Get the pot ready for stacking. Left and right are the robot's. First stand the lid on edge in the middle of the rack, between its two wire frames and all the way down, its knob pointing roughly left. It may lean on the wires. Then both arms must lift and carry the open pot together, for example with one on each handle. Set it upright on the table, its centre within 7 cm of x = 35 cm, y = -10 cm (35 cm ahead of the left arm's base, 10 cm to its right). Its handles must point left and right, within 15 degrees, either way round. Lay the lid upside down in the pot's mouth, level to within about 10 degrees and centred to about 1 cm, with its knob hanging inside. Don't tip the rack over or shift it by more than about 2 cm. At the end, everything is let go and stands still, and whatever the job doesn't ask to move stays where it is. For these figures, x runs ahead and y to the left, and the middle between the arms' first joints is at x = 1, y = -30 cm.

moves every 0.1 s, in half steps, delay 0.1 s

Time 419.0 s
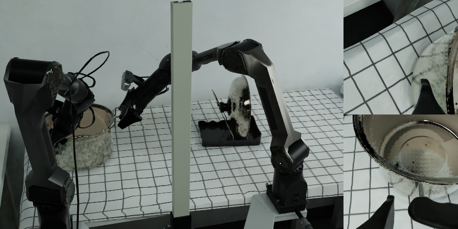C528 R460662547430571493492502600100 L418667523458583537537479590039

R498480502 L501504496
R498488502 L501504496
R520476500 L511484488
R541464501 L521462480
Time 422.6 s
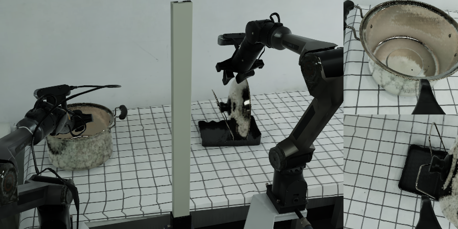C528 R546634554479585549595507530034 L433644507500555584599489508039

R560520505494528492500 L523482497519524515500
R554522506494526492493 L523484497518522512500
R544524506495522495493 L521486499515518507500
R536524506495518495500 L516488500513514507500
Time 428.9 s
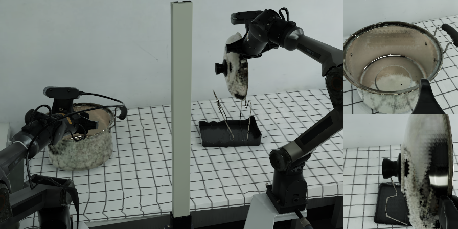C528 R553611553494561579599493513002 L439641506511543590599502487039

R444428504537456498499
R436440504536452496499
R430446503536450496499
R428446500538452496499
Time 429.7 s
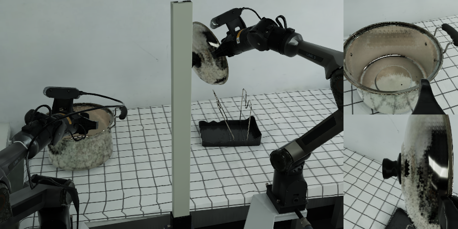C528 R533609555462545581579471554002 L439641506511543590599502487039

R415456495542454497499
R413454493542456497499
R412454492544458498499
R408454490546458498499
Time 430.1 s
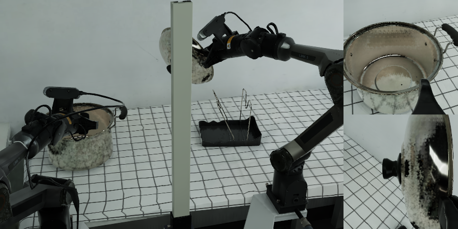C528 R521612556447539575561456566002 L439641506511543590599502487039

R407456485547458500499
R405458483547460500499
R404458480549460501499
R402458478549462501499
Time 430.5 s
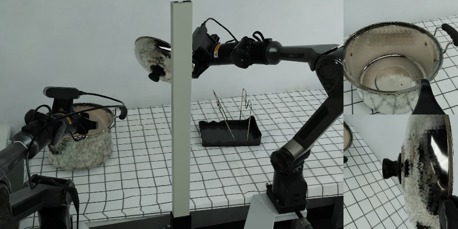C528 R507617554434533568542441569002 L439641506511543590599502487039

R431450480540474505499
R435450481539478507499
R431452480541478507499
R440450484537482510499
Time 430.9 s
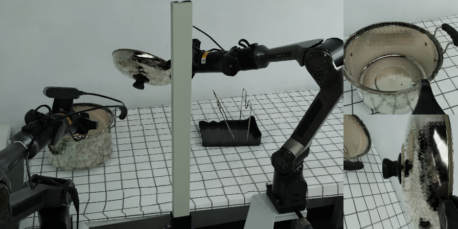C528 R495620551426528561525427564002 L439641506511543590599502487039

R435452481537480510499
R429454480539480509499
R435450481537482510499
R432450476539484509499
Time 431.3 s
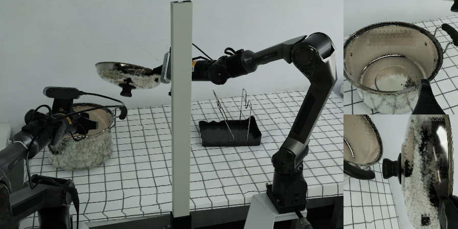C528 R485626548420526555511418556002 L439641506511543590599502487039

R428448475541486511499
R429442480540488513499
R429444480542488512499
R427448479542490512499
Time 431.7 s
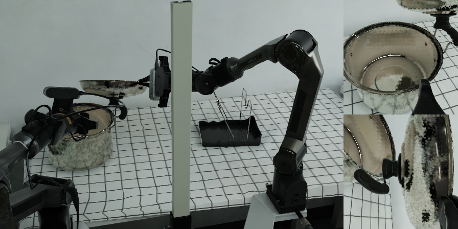C528 R474632544417524550500410544002 L439641506511543590599502487039

R429448478540490513499
R429452478541492511499
R431454478541492511499
R435452479539494511499
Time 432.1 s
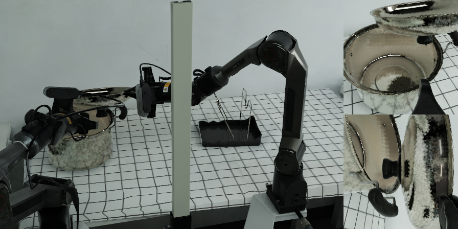C528 R464638539414522547490404528002 L439641506511543590599502487039

R454440487529498515499
R461436491527500518499
R464434494524500520499
R464434494524500520499
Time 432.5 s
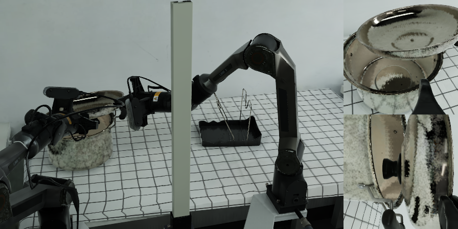C528 R458643536414522546485403517002 L439641506511543590599502487039

R466434494522500519499
R470430495520500519499
R474426498518500520499
R474424498516500520499
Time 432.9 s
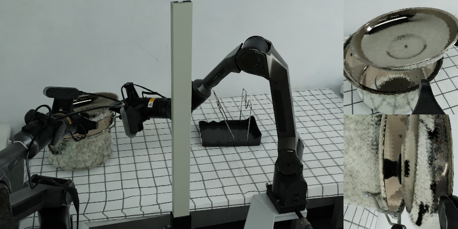C528 R455646534413522545481402511002 L439641506511543590599502487039

R475424501516502522499
R476426499516502522499
R477424501516502522499
R481420502513502523499
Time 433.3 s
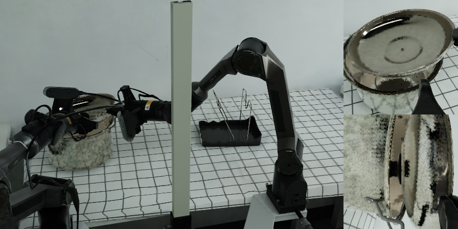C528 R453648533413521545480402507002 L439641506511543590599502487039

R485416505511502523499
R487414505509502525499
R487414505509502525499
R488416506509502525499
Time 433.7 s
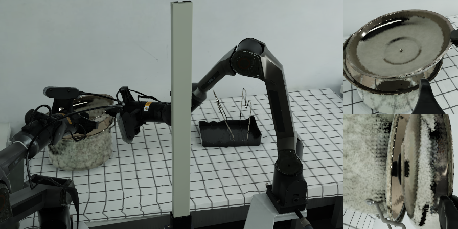C528 R452647533413520545481402506002 L439641506511543590599502487039

R491426504508502520499
R495446503505502515499
R498470502502500509499
R500492500
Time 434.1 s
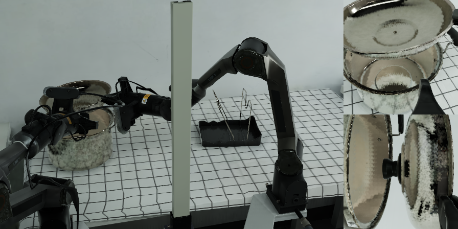C528 R450637534412510547490401503002 L439641506511543590599502487039

hold
hold
hold
hold
hold
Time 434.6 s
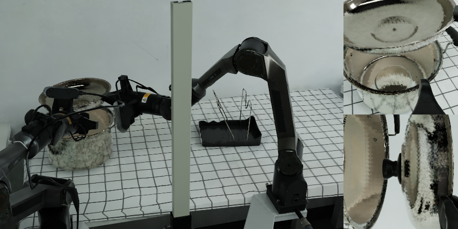C528 R450637534412510546491400503002 L439641506511543590599502487039

hold
hold
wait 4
R500528498500502502499
R499552496499502504499
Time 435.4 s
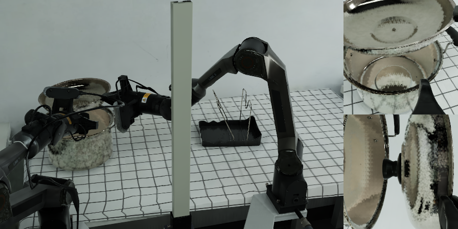C528 R450637533412509546491400503002 L439641506511543590599502487039

R498572498501502506499
R499578496499500506499
R499570494
R499552494501500506499
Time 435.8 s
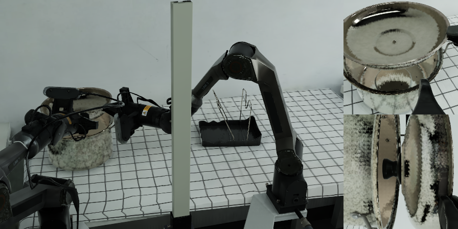C528 R450649533412508547493400504002 L439641506511543590599502487039

R499540496
R499532496
R501530496
R501528496
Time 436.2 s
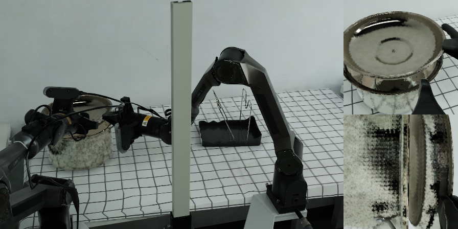C528 R450653533412505547496400503002 L439641506511543590599502487039

R501528496
R501526496
R501526496
R503524497
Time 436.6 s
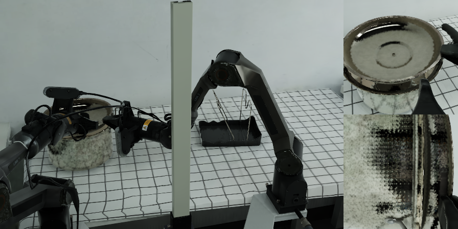C528 R450656533412505547496400503002 L439641506511543590599502487039

R502520498
R502516498
R502514498
R502514498
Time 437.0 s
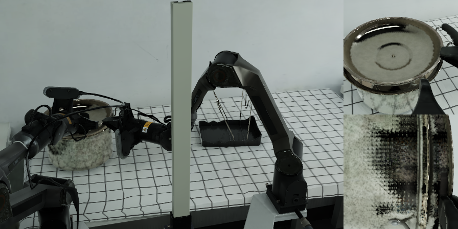C528 R450657533412504547497400503002 L439641506511543590599502487039

R502514498
R502512498
R504510501
R503508503
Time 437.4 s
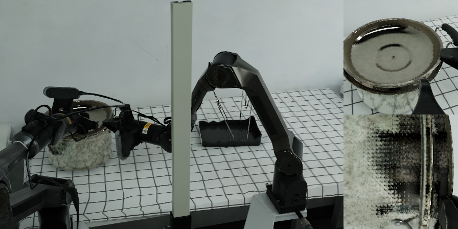C528 R450658532412504547496400503002 L439641506511543590599502487039

R502506502
hold
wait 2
R500502502498500500514
R500502500498500500509
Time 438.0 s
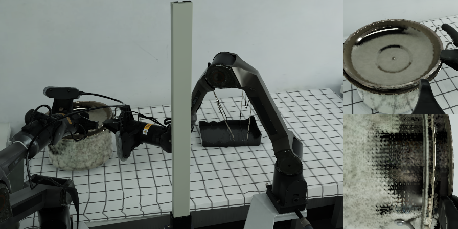C528 R450658532412504547496400503005 L439641506511543590599502487039

hold
R500504500
R500504500
R500504500
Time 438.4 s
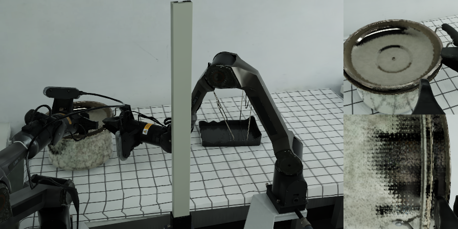C528 R450658532412504547497400503010 L439641506511543590599502487039

R500504500
R514504493
R528502486
R547490476496500491512
R556474472494500488512
R552468471494500488506
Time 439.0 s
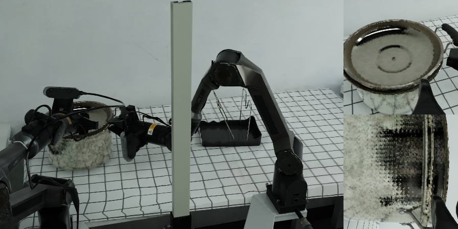C528 R456656530412508547494400505021 L439641506511543590599502487039

R559464466492500480519
R568460460488500473519
R552474471491498477509
R528494484495498485500
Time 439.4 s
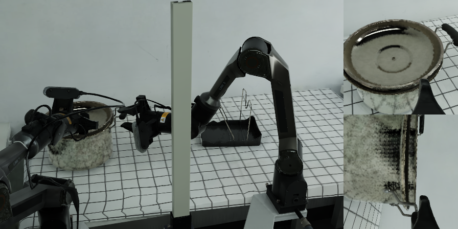C528 R466648524413519546484402511040 L439641506511543590599502487039

R510510492498498491500
R505510495499500494500
R505508497
R505506497
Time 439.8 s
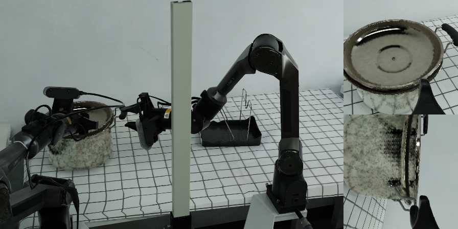C528 R467649524414521546482402512040 L439641506511543590599502487039

R505504497
R503502497
hold
hold
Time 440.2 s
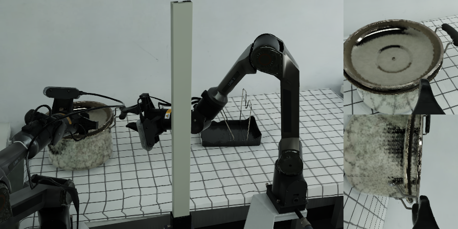C528 R467649524414522546481402511040 L439641506511543590599502487039

hold
hold
hold
hold
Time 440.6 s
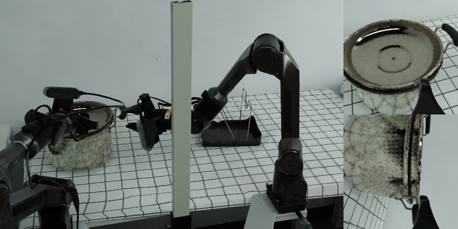C528 R467649523414522546481402511040 L439641506511543590599502487039

hold
hold
hold
hold
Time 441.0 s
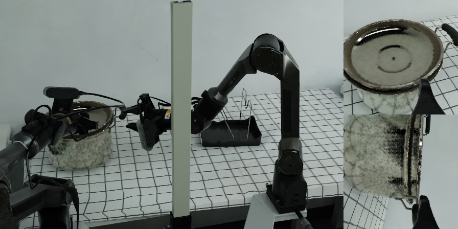C528 R467649523414522546481402511040 L439641506511543590599502487039

hold
hold
hold
hold
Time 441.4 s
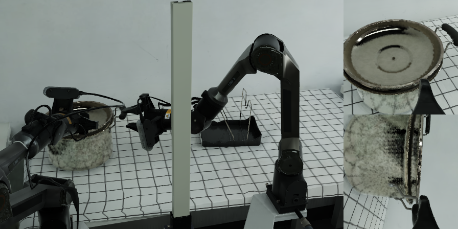C528 R467649523414522546481402511040 L439641506511543590599502487039

done
